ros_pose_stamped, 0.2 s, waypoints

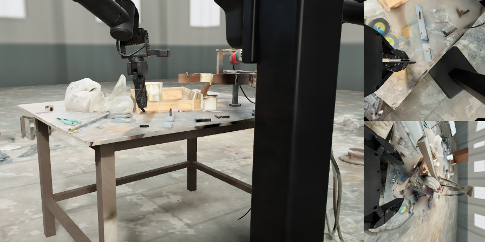R 274 -320 243, 79 24 -56, 30 -95 1, 108. L 268 276 82, -7 -9 -99, -79 61 0, 9. Camera -980 663 277, 90 -39 -19, -40 -92 0
right_pose: {position: {x: 0.2735, y: -0.3195, z: 0.2428}, orientation: {x: -0.872, y: -0.134, z: -0.467, w: 0.069}}
right_gripper: {position: 0.1080}
left_pose: {position: {x: 0.2683, y: 0.2762, z: 0.0824}, orientation: {x: 0.442, y: -0.895, z: 0.024, w: 0.053}}
left_gripper: {position: 0.0086}

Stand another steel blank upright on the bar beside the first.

left_pose: {position: {x: 0.2956, y: 0.2245, z: 0.0835}, orientation: {x: 0.381, y: -0.924, z: -0.012, w: -0.028}}
left_gripper: {position: 0.0000}
